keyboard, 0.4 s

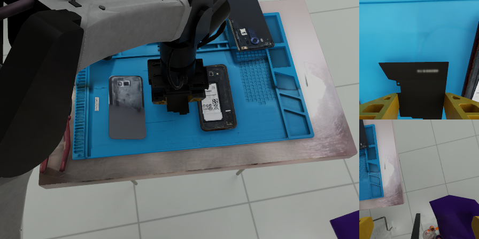R 423 250 220, 1 88 47, 100 1 -3, 94. L -1 548 286, -1 100 -2, 100 1 9, 41. Camera 570, 1 92 40, 100 -1 0

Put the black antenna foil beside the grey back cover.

L> f5 s1 j1 x3
